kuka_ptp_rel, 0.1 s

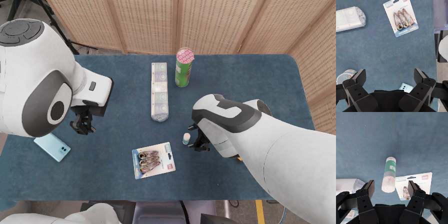R joints 27 2 -7 -153 63 146 2, 366 -52 98, -6 50 -87, -99 -13 -1, 60. L joints -1 -41 1 -153 0 112 46, 328 251 316, -1 0 -100, -100 2 1, 85. Camera 152 3 862, 37 7 -93, 15 -99 -1

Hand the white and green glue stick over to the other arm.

R: PTP_REL {A1 0.08, A2 0.51, A3 0.17, A4 0.23, A5 0.54, A6 0.17, A7 -0.37}
R: GRIP(60.0)
